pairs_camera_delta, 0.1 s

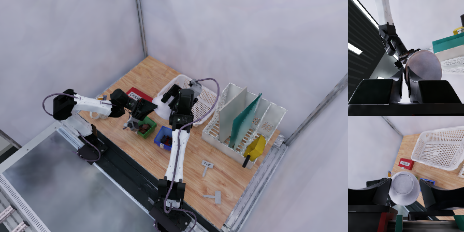R -4 -76 1062, -14 -52 84, 78 46 42, 83. L -87 -37 1047, 75 36 -55, 49 25 84, 6. Camera 1235, 0 -55 -84

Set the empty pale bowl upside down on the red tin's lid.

R: position x=-5 y=-3 z=-2 rotation rx=+2.1 ry=+0.2 rz=-0.1 grip=-1 | L: position x=+0 y=+0 z=+0 rotation rx=+0.0 ry=+0.0 rz=+0.0 grip=-6
